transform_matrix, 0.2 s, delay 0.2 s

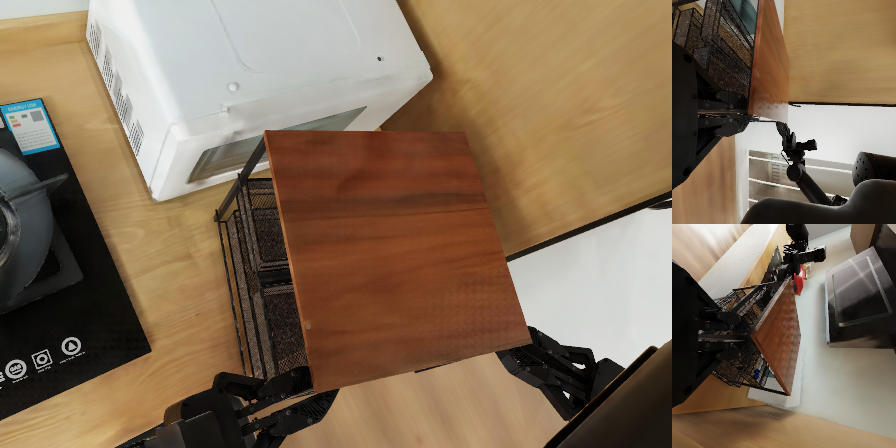R 95 -364 250, 79 54 -29, 55 -83 -2, 11. L 138 -99 251, -3 -99 -13, -100 3 5, 8. Camera 197 153 817, 16 -51 -85, -36 -83 43
right matrix: 0.254 0.554 0.792 0.095 0.145 -0.832 0.535 -0.364 0.956 -0.021 -0.292 0.250; gripper: 0.011
left matrix: 0.043 -0.999 -0.032 0.138 -0.127 0.026 -0.992 -0.099 0.991 0.047 -0.126 0.251; gripper: 0.008

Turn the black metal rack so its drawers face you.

right matrix: 0.252 0.557 0.791 0.076 0.148 -0.831 0.537 -0.346 0.956 -0.018 -0.292 0.252; gripper: 0.000
left matrix: 0.038 -0.999 -0.017 0.148 -0.135 0.012 -0.991 -0.088 0.990 0.040 -0.135 0.249; gripper: 0.000
